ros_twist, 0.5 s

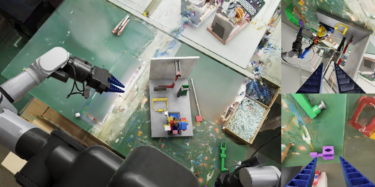R 196 -348 57, -25 1 -97, -9 -100 1, 55. L 316 240 229, 19 -83 -52, 72 48 -50, 27. Camera 118 25 1130, 24 15 -96, 53 -85 0

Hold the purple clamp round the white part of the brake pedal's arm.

right_twist: {linear: {x: -0.010, y: 0.000, z: -0.036}, angular: {x: 0.00, y: 0.00, z: 0.00}}
right_gripper: {position: 0.056}
left_twist: {linear: {x: 0.000, y: 0.000, z: 0.000}, angular: {x: 0.00, y: 0.00, z: 0.00}}
left_gripper: {position: 0.028}
